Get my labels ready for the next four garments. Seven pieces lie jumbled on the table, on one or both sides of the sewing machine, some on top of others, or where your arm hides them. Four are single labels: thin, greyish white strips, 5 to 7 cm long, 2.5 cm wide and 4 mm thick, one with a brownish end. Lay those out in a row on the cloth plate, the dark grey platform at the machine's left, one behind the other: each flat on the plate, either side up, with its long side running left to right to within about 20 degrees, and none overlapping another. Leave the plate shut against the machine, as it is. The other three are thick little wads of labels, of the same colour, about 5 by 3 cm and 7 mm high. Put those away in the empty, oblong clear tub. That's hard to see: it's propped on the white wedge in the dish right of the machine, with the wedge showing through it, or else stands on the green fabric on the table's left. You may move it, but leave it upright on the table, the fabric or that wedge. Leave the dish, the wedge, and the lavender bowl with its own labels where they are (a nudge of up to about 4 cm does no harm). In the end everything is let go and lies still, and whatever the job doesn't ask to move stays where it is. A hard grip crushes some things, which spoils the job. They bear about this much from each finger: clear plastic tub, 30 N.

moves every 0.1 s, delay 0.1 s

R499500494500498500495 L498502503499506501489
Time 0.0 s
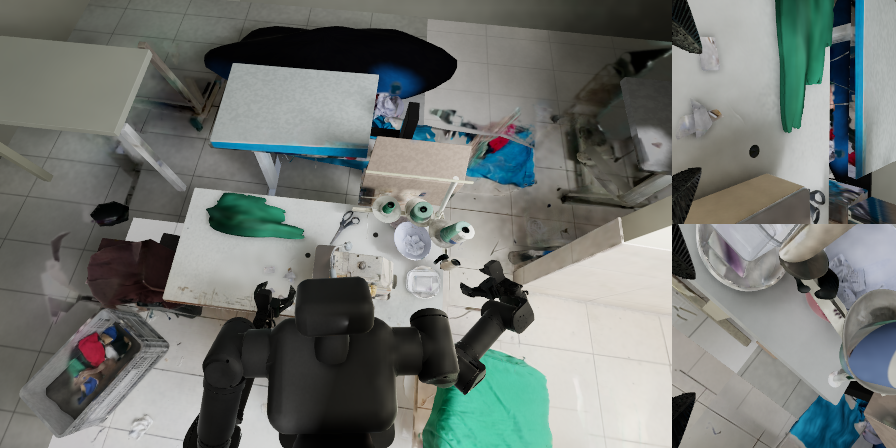C570 R633832317471584546584499554094e585758235 L444835314514559580599497484095e423744194

R497500488499495499495 L496505505497512502490
R498501486498495499495 L492504507497512503491
R498500486499495499493 L493503508498512503486e470500517
R498500486499495499494e507493485 L494503508497513503489e469500520
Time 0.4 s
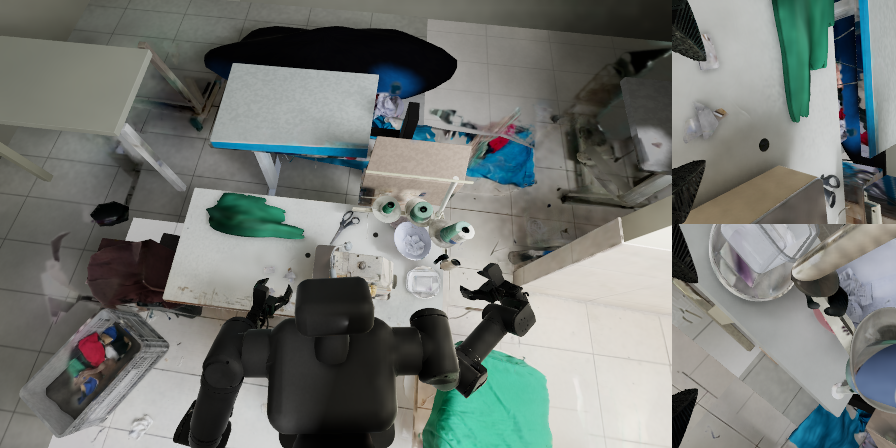C570 R632833313469584544581499559089e586758233 L442837315524563574595499470085e416744198

R498501485498495499500e507493485 L494504507497512503492
R499501484498494498493 L494503508498512502486
R497501485499494498495 L493505508497514502489
R497501486499495499500 L492504508498512503491
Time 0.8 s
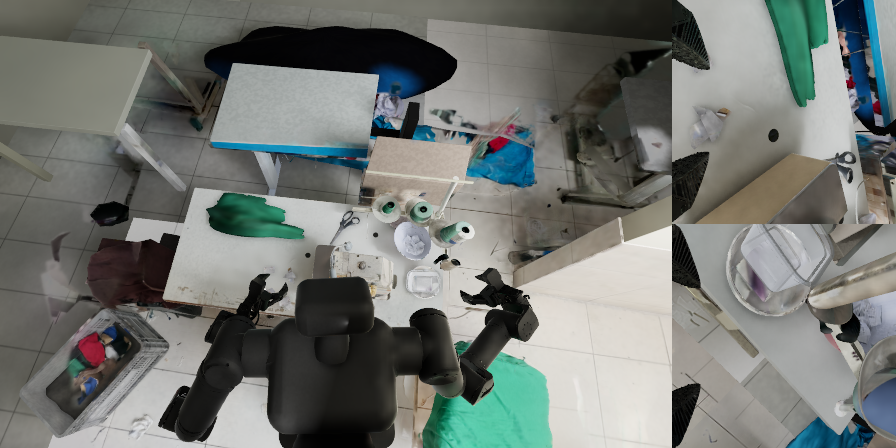C570 R631833307468586540576498565081e588755228 L440839317537567564586500450069e404744206

R497500486498495499494 L493503509498511503487
R498500486498495499495 L495506506497513502489
R499500487499495499500e506492488 L494504508498512503492
R498500486499495499493e506492487 L494504508497512503486
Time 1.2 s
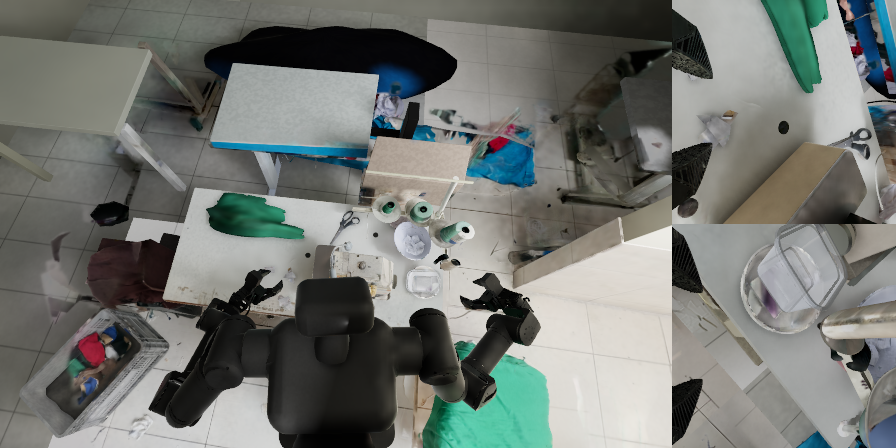C570 R629833303466587537571498570076e588754225 L438841319544571555578500437059e397744214

R498502483498494498494 L495505507497514502489
R497501486499495499500 L493504508498512503491
R497500487499495499493 L494504508498512504500
R497500485498495499495 L495505507499514504500
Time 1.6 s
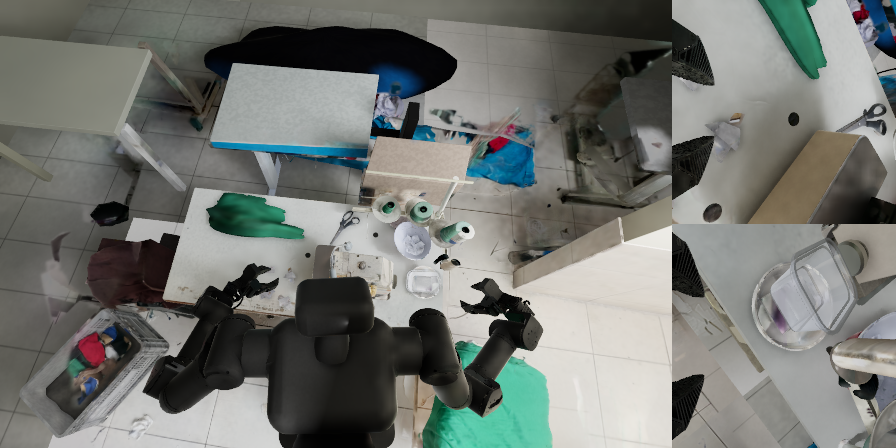C570 R628833297465588533566498575070e590752221 L436843321551575543565500424048e392744223

R498500486498495499500 L494504509500512503500
R498500486499495498494 L494504508499512503500
R498500486499495498494 L494504507499513504500
R498501486499495499500 L494504509499511504500
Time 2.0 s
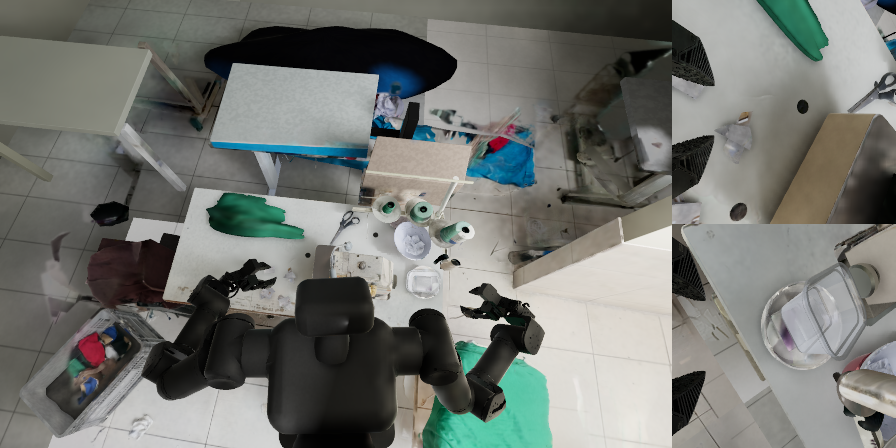C570 R627833292464589529560498580064e591750218 L434845323554578532549501413047e389744232

R498500487499495499493e505492492 L495504507499511503500
R499500488499496499495e505492492 L496503507499511503500
R498501488498496499500 L495503507499509503500
R498501490499497499500 L496502507500508502500
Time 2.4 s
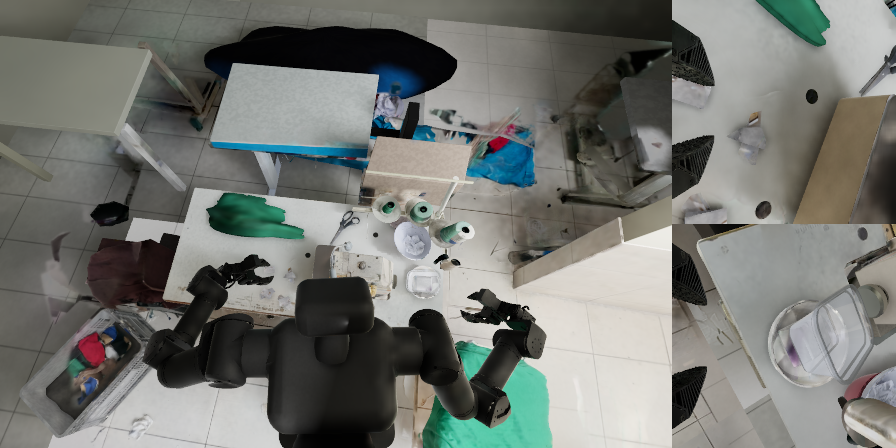C570 R626833287464590525555499583057e592748215 L431847325555581521535501406047e388744240

R498500492499496499494 L496503505500508502500
R499500492499497499494 L496503505499507503500
R499500493499497500500 L497502505499506502500
R498500493499497500500 L498501505500506501500
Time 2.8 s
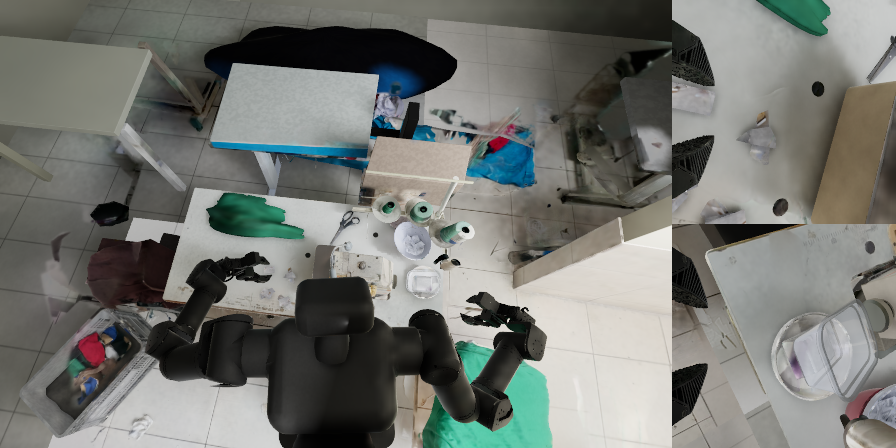C570 R626833284464590523551499586052e592746214 L430848327554583514524501403047e388745246

R499500493 L498502503500506502500
R499500494500498499500 L499502503500505502500
R499500496 L500501503500503501500
R499500496500498500495 L500501503500503500500
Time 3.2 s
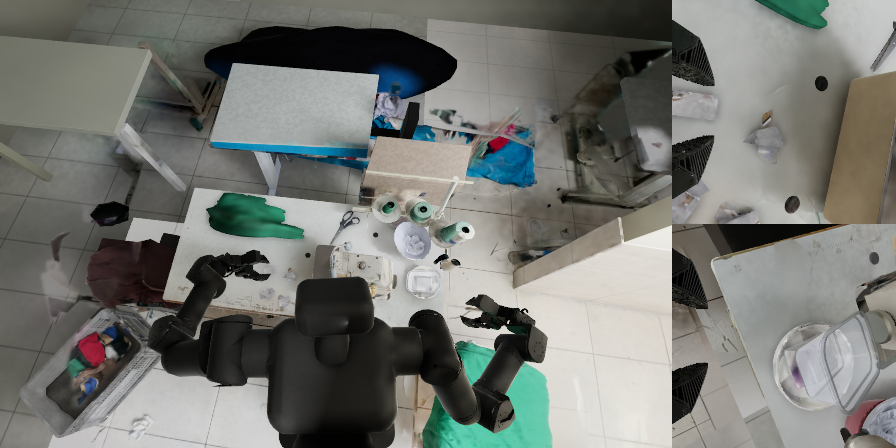C570 R625833282464591521549499587051e592746213 L428849328552585510517502401047e389746250

R499500495499498500495 L500501502499505501500
R500500494 L499502503499505501500
R499500494499498499500 L499501504500505501500
R499500494 L498502503500504501500
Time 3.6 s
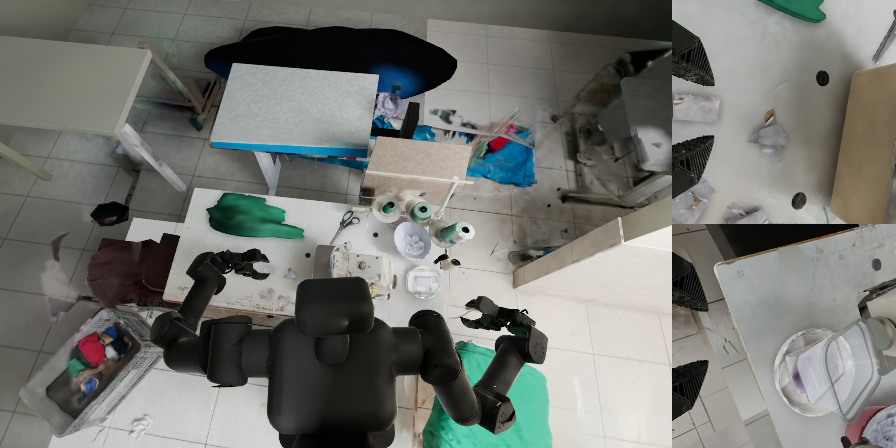C570 R625833280463591519547500588046e593745212 L428850328552585506510501400047e390746253

R499500495500498500500 L499501503500504501500
R498501495500498500500 L499501502499505501500
R499501495500498499500 L499501503499505501500
R500500496 L499501504500503501500
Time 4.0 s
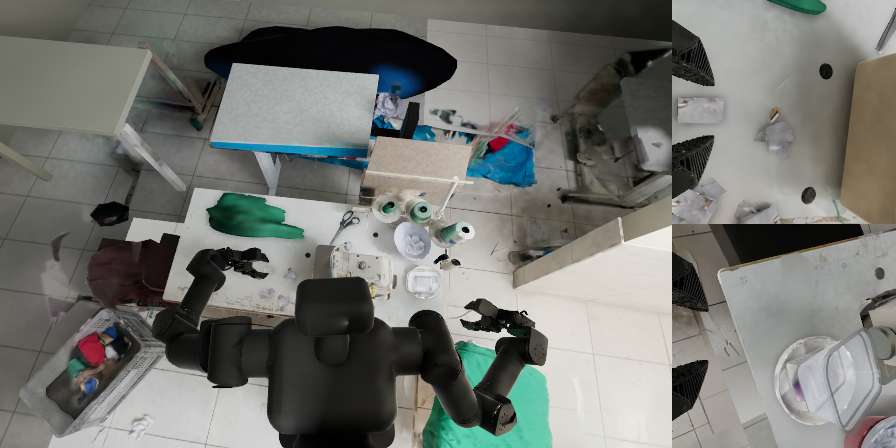C570 R624833278464591518544500590046e593744211 L427850329551586501503500400047e390746256

R500500498 L501500502
hold
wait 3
L499508498
L498514498500499500500
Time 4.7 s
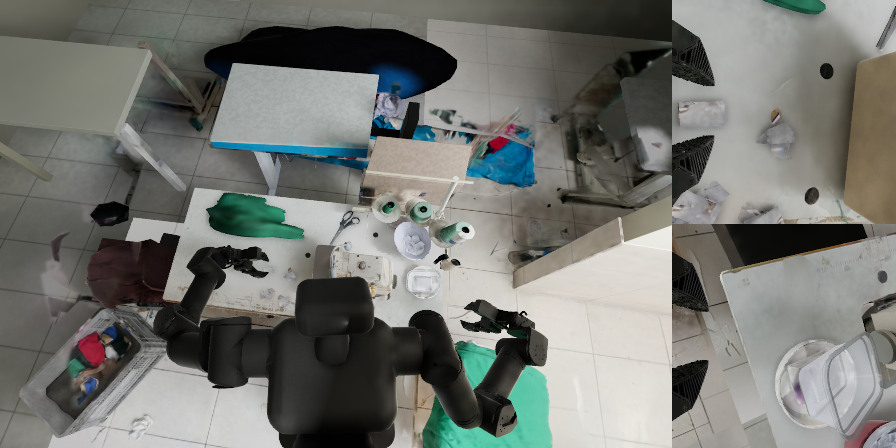C570 R624833278464591518544499590046e593744211 L427851329550586501502500400047e391747258

L498515498
L499511500
L499506501
L499505502
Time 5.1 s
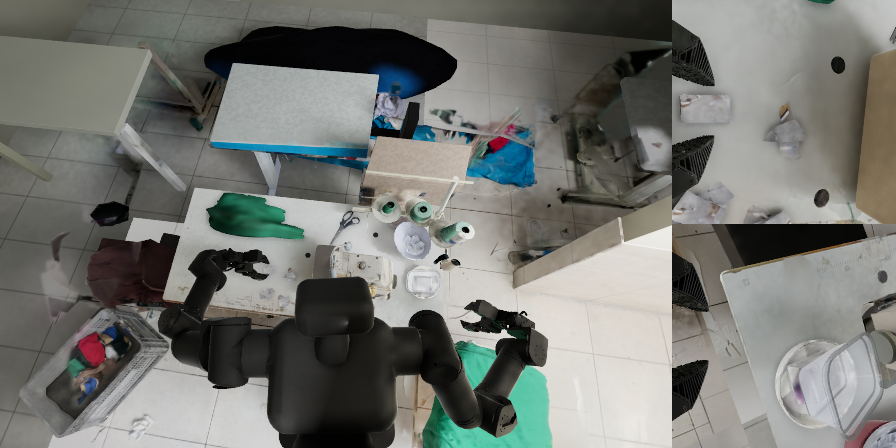C570 R624833277464591518544499590046e593744211 L426856328550587501503500400047e394749259

L500506501
L500507501
L500505501
L500503502
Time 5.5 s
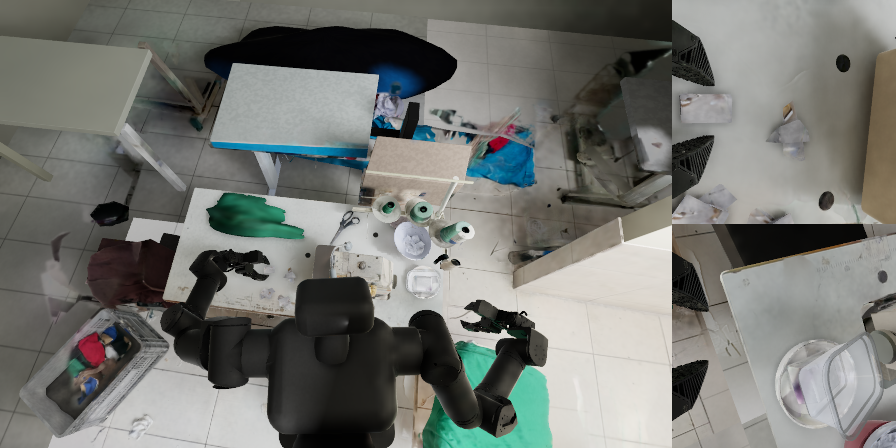C570 R624833277464591518544499590046e593744211 L426859328550587501503500400047e395749260

L500503502
L500503502
L500503501
hold
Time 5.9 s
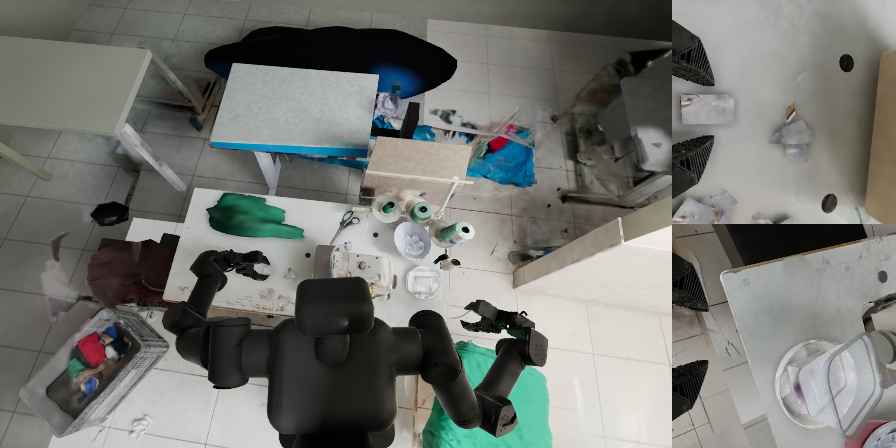C570 R624833277464591518544499590046e593744211 L426860328550587501503500400047e396750261

hold
hold
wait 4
L500501500
hold
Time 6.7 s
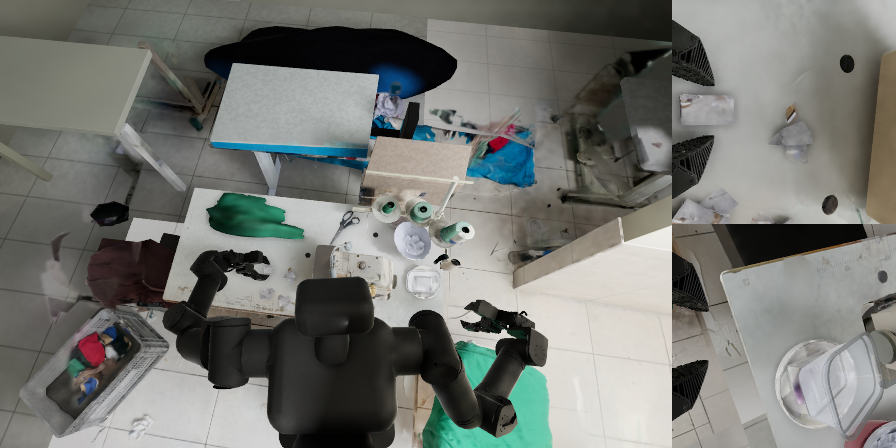C570 R624833277464591518544499590046e593744211 L426860329550586502503500400047e396750261

hold
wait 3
L500501500
L500502500
L500502500
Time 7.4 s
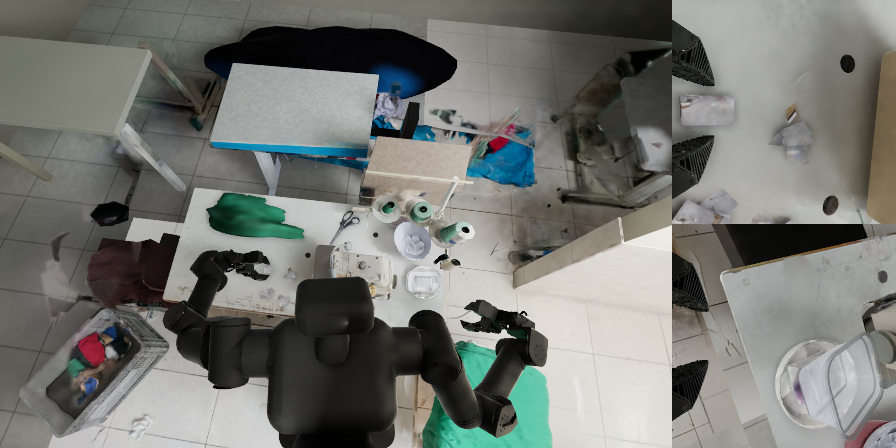C570 R624833277464591518544499590046e593744211 L426860329550586502503500400047e396750262

hold
L500502499
L500502499
L500502498
L500502498
L500502498
L500502498
L500502498
L500502498
L500502498
L500502498
L500502498
L500502498
L500503498
L500503498
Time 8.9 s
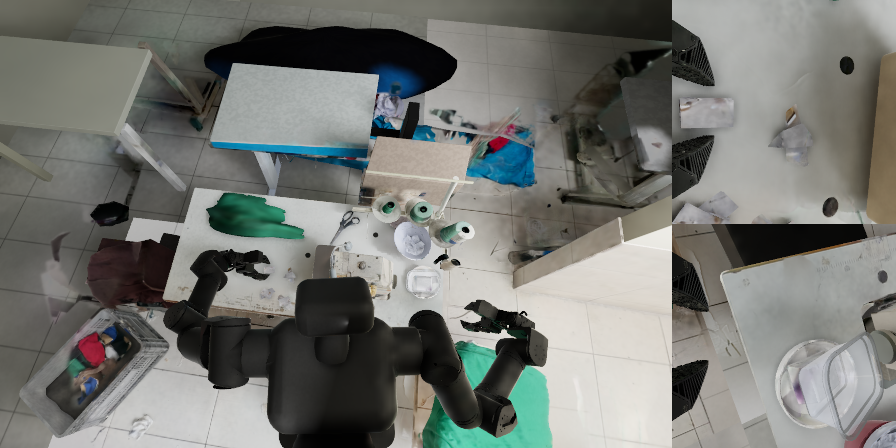C570 R624833277464591518544499590046e593744211 L426860329550586502503500400047e397750262

L500503498
L500503498
L500502498
L500502498
L500503498
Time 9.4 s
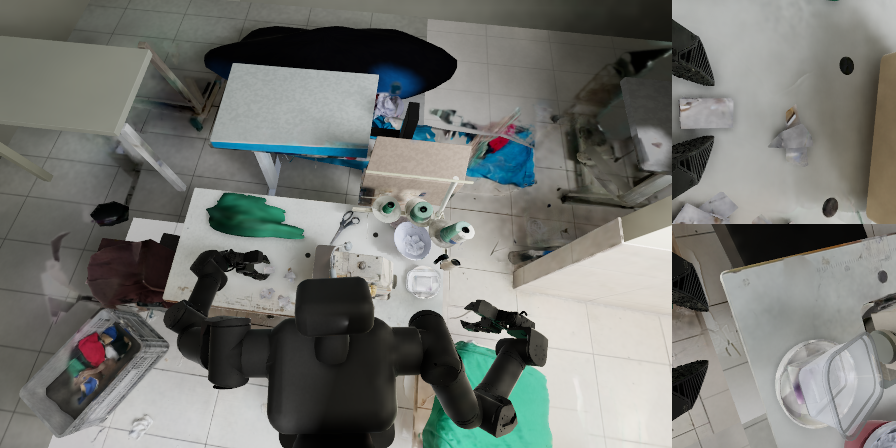C570 R624833277464591518544499590046e593744211 L426860329550586502503501400048e397750262

L500503498
L500502498
L500502498
L500503498
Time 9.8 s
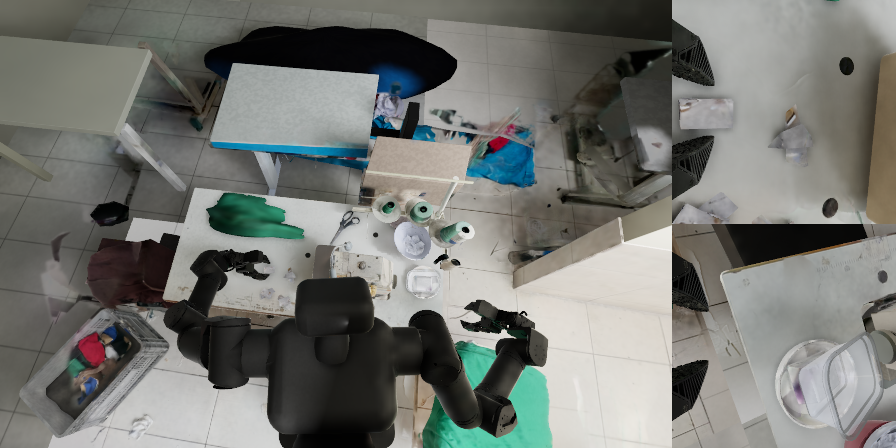C570 R624833277464591518544499590046e593744211 L426860329551586502503501400048e397750262

L500503497
L500502497
L500502497
L500503497
L500503497
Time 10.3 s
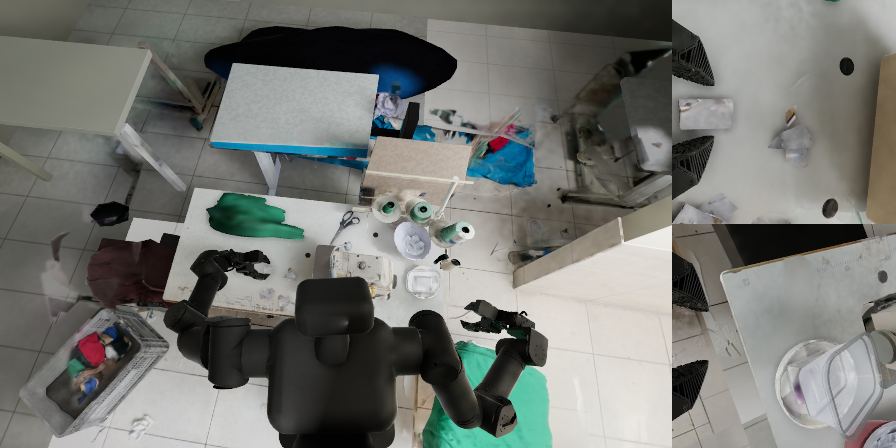C570 R624833277464591518544499590046e593744211 L426860330550586502503501400048e397750262

L499500497500497500500
L499497497499495500500
L499497496499497500471
L499498498500500500471
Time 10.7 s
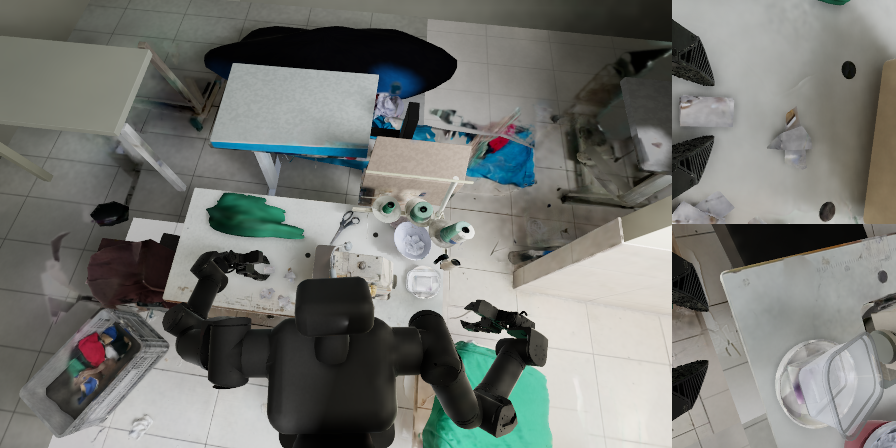C570 R624833277464591518544499590046e593744211 L426860329550586504507500400044e396750260

L499499500500500500478
L499499499500500500490
L499498499500500500490
L499499499500500500490
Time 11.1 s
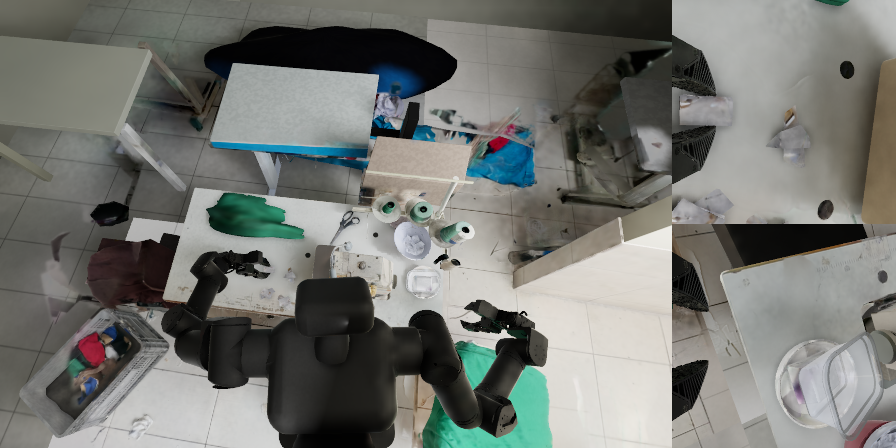C570 R624833277464591518544499590046e593744211 L426859329550586504507500400029e395750259

L499484501
L499469501
L499477501
L500492498
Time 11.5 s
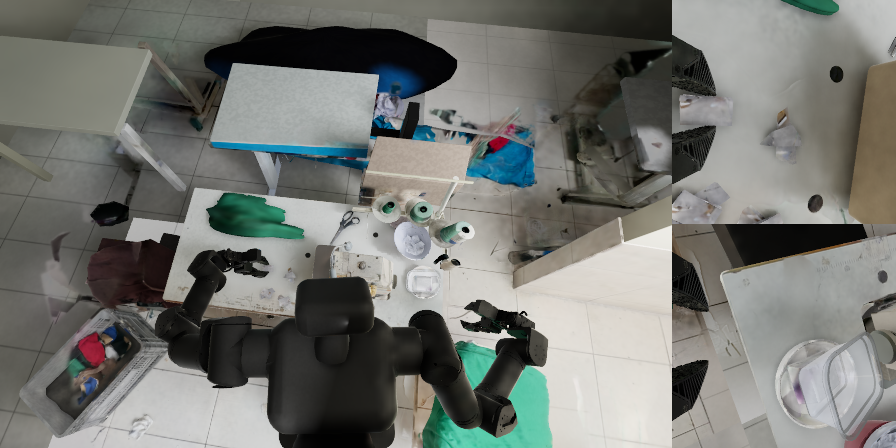C570 R624833277464591518544499590046e593744211 L426853329550587504507500400029e391747256

L500499498
hold
hold
L500498501
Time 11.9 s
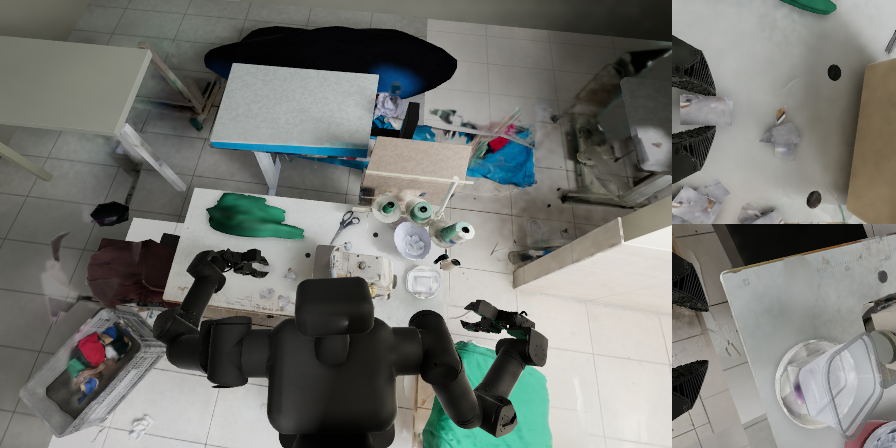C570 R624833277464591518544499590046e593744211 L426852328550587504507500400029e390747254

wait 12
L509499488
L517498475500499499490
L522499466
L515501473
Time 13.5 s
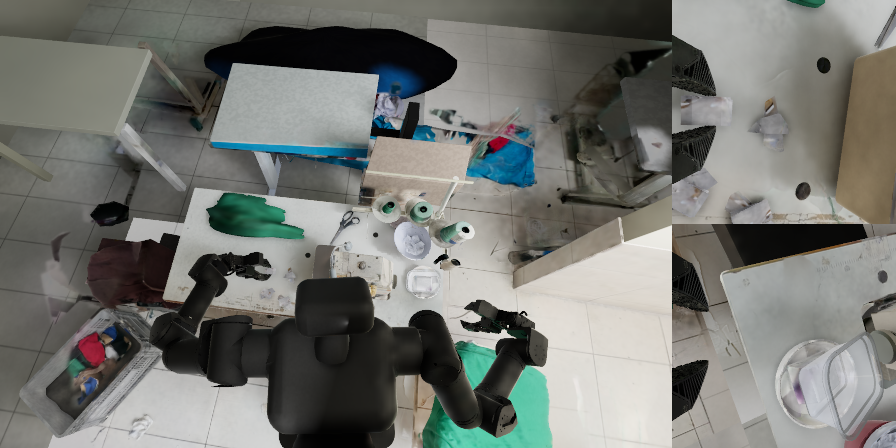C570 R624833277464591518544499590046e593744211 L431850322551586505508501400029e388745249

L516500475500500499490
L518499473500499498490
L522499466
L514500475
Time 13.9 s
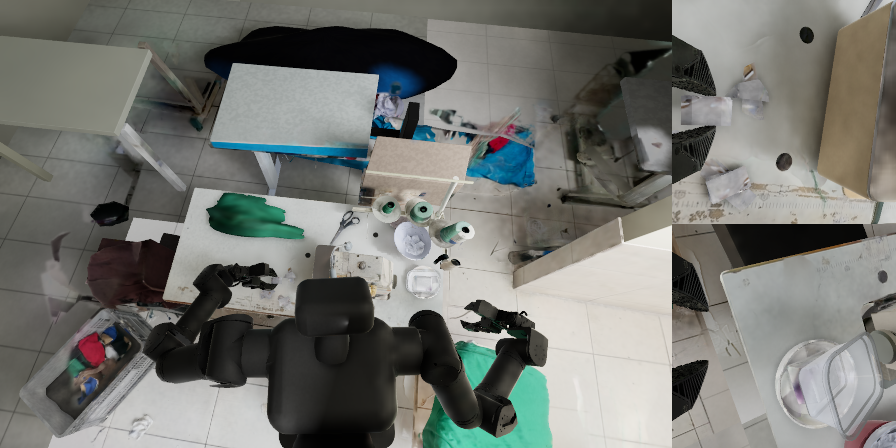C570 R624833277464591518544499590046e593744211 L438850314552585505509501400029e387743242

L515499475499499499490
L517499473
L522499466499499498490
L515500475
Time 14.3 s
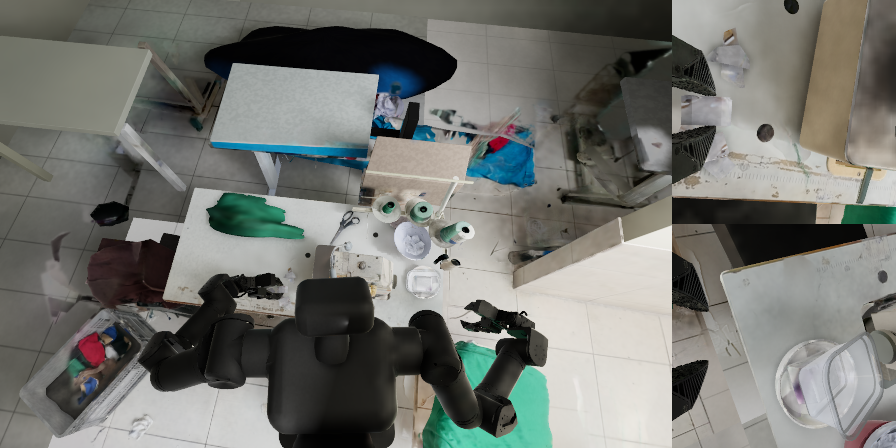C570 R624833277464591518544499590046e593744211 L445849304553584506510501401029e385741236

L514500475
L518498473500499500490
L523498466500499499490
L516499474
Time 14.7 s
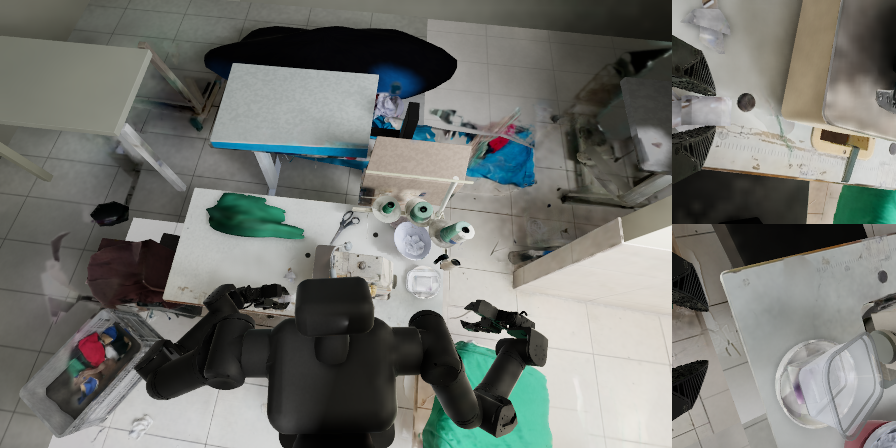C570 R624833277464591518544499590046e593744211 L452848294554584507511501401029e385739230

L518500477499500499490
L523500477500499498490
L530499472
L521500479
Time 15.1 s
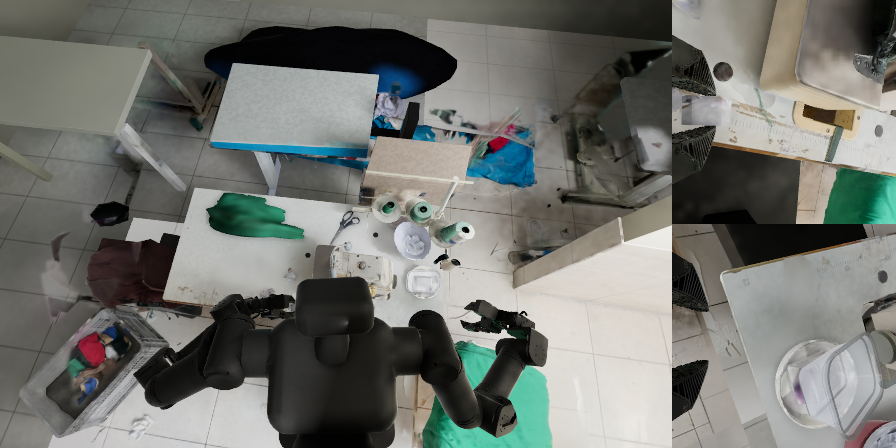C570 R624833277464591518544499590046e593744211 L460847286556583508512501401029e386739225

L525500486
L530501490500499499490
L539499489500499497490
L526500493
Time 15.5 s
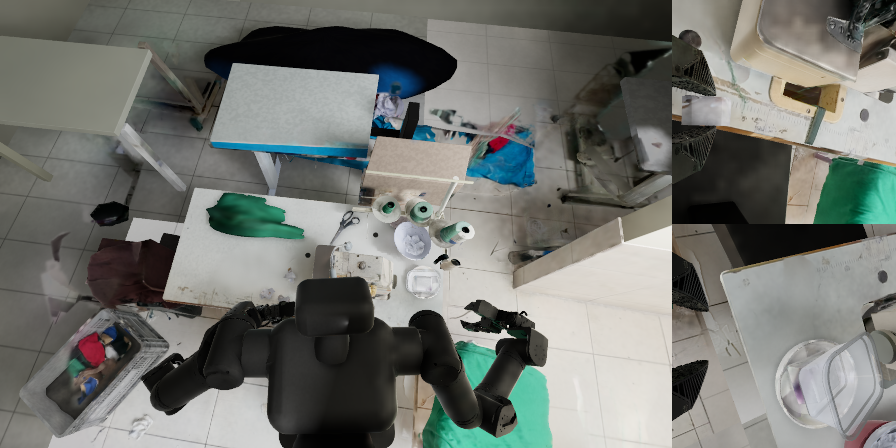C570 R624833277464591518544499590046e593744211 L473848279557582508513500401029e391742221

L527500496
L532502499500499499490
L541500498500499497490
L527501498
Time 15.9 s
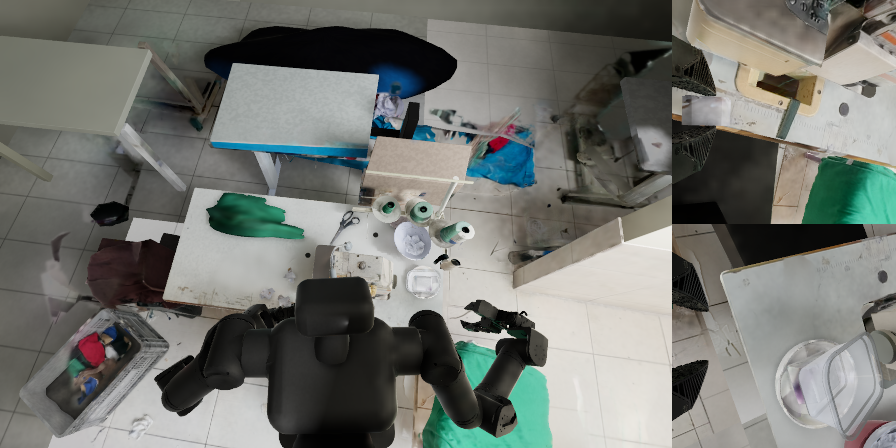C570 R624833277464591518544499590046e593744211 L485848279558581508514500401029e398748220

L526501498
L531502499500499499490
L540500497
L527501498
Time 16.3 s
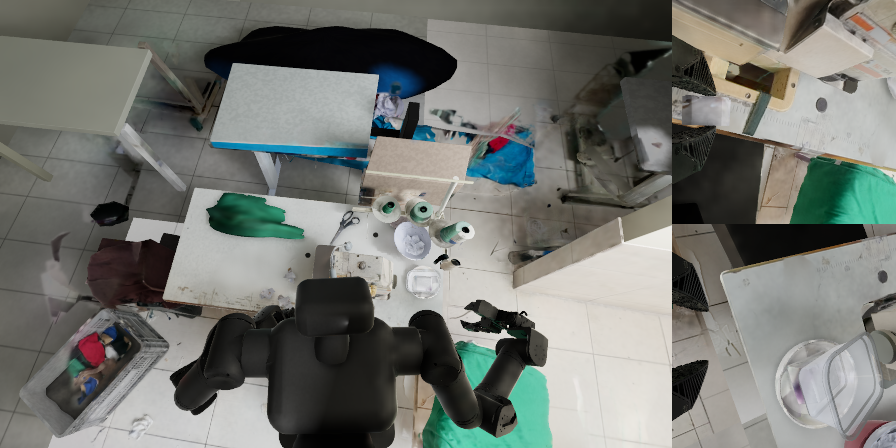C570 R624833277464591518544499590046e593744211 L495848278559580509514500401029e404752220

L527501499501499498490
L531503499
L538502497500499499490
L528500499
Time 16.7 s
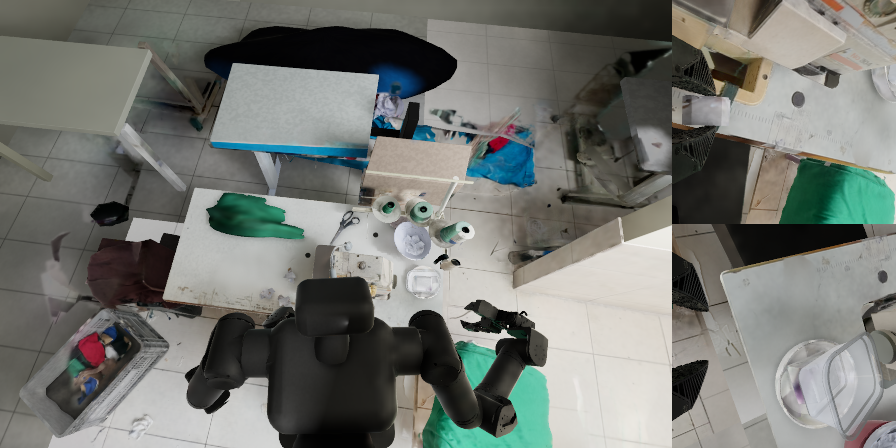C570 R624833277464591518544499590046e593744211 L510849278560579510516501401029e414757220

L527500499500499499490
L532502499
L539501498500499498490
L527501499
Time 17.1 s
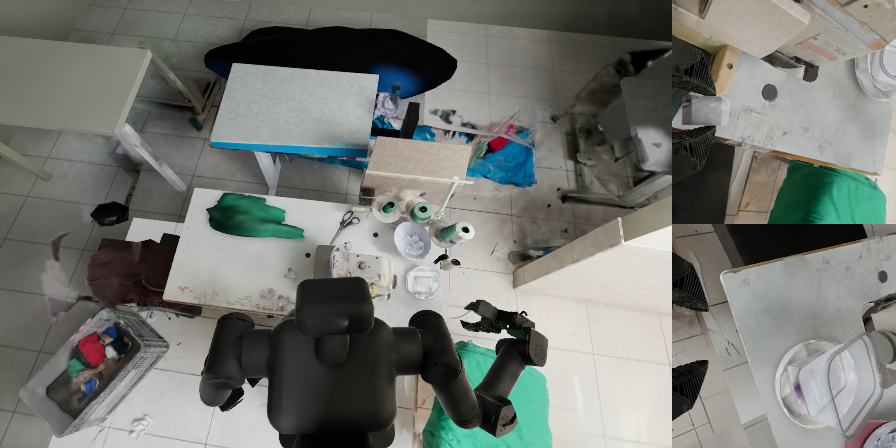C570 R624833277464591518544499590046e593744211 L522849278562578511517500402029e423761221

L525502498
L531502499500499499490
L539500498
L526501499
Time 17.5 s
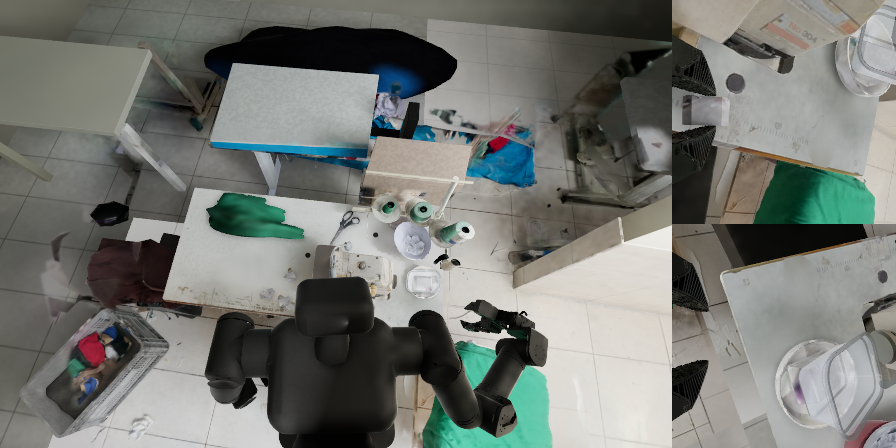C570 R624833277464591518544499590046e593744211 L534850277563577512518500402029e431763223

L527501499501500499490e513505513
L532502499e517506515
L538500498501500499490
L527500499
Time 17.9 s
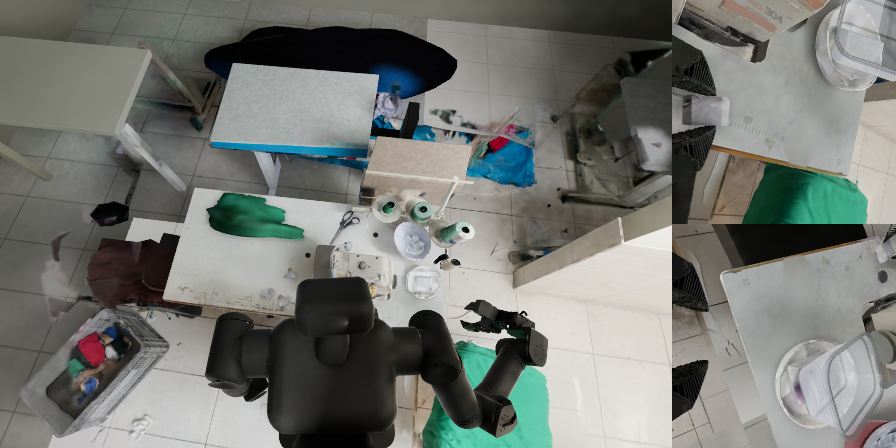C570 R624833277464591518544499590046e593744211 L544850277563576513519501402029e438765227

L519512498
L516521499500500499490e511504518
L511517499e505504519
L502511502
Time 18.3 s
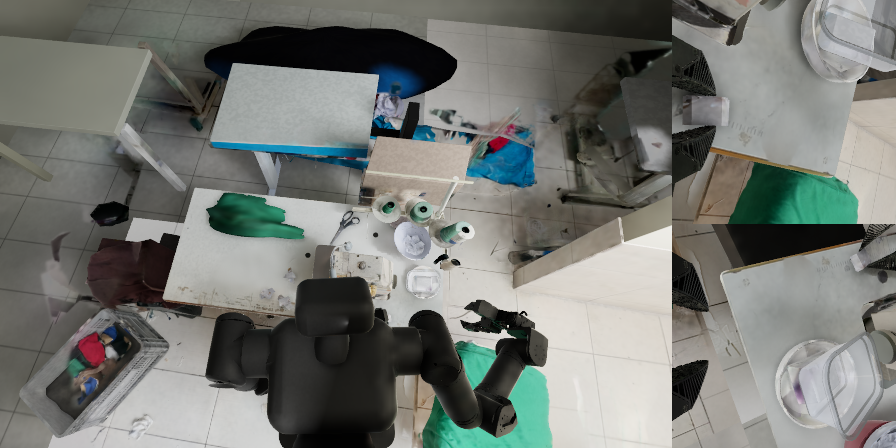C570 R624833277464591518544499590046e593744211 L553856276565575513520500402029e445766231

L501506501
L501506499
L500507499e498502511
L499506499e496502513
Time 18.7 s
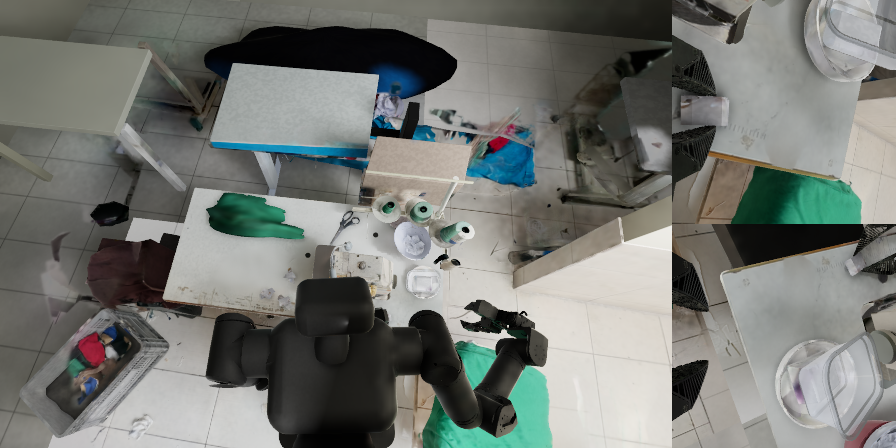C570 R624833277464591518544499590046e593744211 L554858276565575513520499402029e445767234

L499504502
L500502500500500501516
L500501499500500501516
L500501499500500500513
